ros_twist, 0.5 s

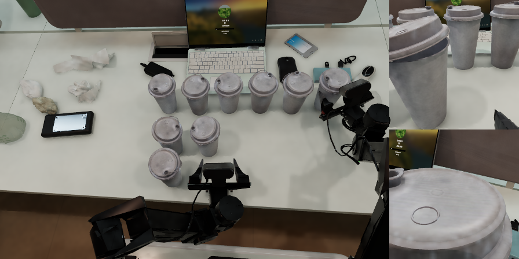R 559 -312 96, 90 43 -10, 43 -90 -1, 75. L 304 32 100, 99 7 -16, 6 -100 -4, 87. Camera -14 -17 930, 45 14 -88, 8 -99 -11

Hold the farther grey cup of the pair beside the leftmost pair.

right_twist: {linear: {x: -0.024, y: -0.010, z: 0.002}, angular: {x: 0.00, y: 0.00, z: 0.00}}
right_gripper: {position: 0.087}
left_twist: {linear: {x: 0.027, y: 0.022, z: -0.051}, angular: {x: 0.01, y: -0.01, z: 0.39}}
left_gripper: {position: 0.088}
